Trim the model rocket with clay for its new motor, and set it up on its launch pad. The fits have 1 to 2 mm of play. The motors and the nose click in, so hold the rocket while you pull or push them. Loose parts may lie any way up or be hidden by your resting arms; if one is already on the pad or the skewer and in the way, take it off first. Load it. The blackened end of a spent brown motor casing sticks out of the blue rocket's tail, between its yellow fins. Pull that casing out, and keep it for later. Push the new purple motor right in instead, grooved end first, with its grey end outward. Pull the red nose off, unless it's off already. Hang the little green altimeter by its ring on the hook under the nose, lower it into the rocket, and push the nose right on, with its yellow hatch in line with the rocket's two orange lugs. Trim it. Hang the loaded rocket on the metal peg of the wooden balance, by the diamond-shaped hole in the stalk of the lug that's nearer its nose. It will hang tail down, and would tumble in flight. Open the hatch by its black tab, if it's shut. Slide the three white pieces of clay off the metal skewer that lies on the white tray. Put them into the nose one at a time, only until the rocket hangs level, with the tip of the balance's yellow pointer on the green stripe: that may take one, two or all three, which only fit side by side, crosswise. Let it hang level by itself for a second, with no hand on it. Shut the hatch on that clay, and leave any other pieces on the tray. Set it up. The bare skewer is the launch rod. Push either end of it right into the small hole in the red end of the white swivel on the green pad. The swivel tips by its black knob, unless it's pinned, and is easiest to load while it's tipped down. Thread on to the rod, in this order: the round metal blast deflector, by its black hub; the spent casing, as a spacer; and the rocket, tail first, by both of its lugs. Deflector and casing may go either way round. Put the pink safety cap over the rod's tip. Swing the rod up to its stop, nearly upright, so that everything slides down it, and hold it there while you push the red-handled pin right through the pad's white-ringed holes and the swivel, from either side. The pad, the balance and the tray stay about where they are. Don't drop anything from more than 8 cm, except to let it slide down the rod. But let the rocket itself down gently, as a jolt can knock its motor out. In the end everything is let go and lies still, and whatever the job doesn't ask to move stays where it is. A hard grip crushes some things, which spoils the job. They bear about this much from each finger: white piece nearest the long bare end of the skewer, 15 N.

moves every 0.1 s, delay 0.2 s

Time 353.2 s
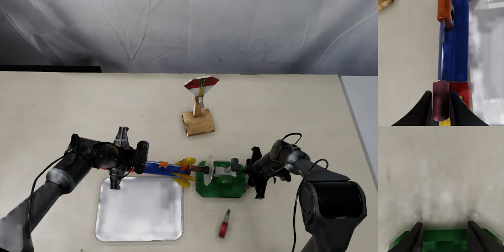C561 R562730324476597501496500400040 L472699328525592532490535407014

L504501499
L504501499
L504501499
L503501499
L503501499
L503501499
L503501499
L503501499
L503501499
R506496500 L505501498
R513492500 L506501498
R518482499 L506501498
R521473500 L505501498
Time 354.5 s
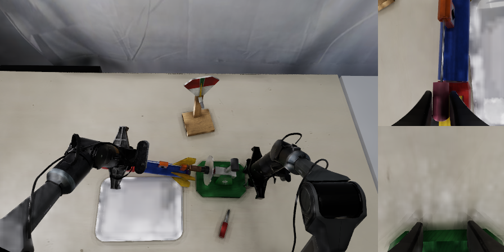C561 R562730324476597500496499400040 L472699328525591532490536407014

R519465503505495499500 L503501498
R515462503507492498500 L502501498
R508462503511487498496 L502501498499501499514
R504462502514484498500 L502501498499501499512
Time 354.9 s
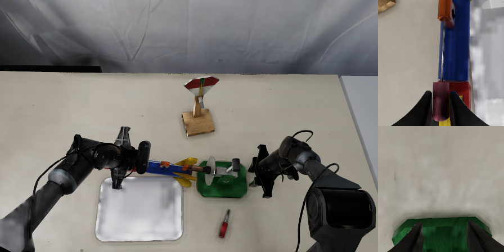C561 R566721323474597501499500400040 L473699328525591533490536407014

R501462502516482498500 L498489494499501499508
R499462500516482498500 L486475494
R497463498516481498500 L488469487500496500500
R496464497515481498500 L494468481500492499500
